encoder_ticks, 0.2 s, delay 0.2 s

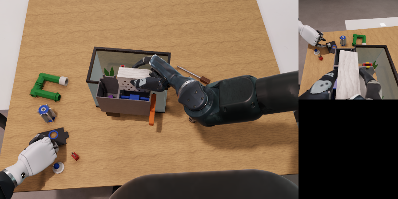R joints -111 -33 111 -16 107 4 -51, 483 57 289, 13 80 -58, 99 -15 2, 33, tips 11 92 174, 12 143 182, -3 97 122, -22 100 124, -41 101 123. L joints -16 75 -45 -18 94 -5 4, 390 340 62, 73 24 -64, 25 -96 -8, 32, tips -10 94 175, -10 144 186, 4 98 123, 23 100 124, 41 103 123. Camera 109 34 886, 45 -2 -89, -5 -100 0
783,1668,3316,1861,3271,2099,1473,33,11,92,174,12,143,182,-3,97,122,-22,100,124,-41,101,123,1863,2899,1538,1841,3122,1991,2088,32,-10,94,175,-10,144,186,4,98,123,23,100,124,41,103,123

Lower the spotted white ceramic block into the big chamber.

796,1674,3321,1862,3261,2092,1468,0,11,92,174,12,142,182,-3,97,122,-22,100,124,-41,101,123,1863,2899,1538,1841,3122,1991,2088,30,-10,93,176,-10,144,186,4,98,123,23,100,124,41,103,123
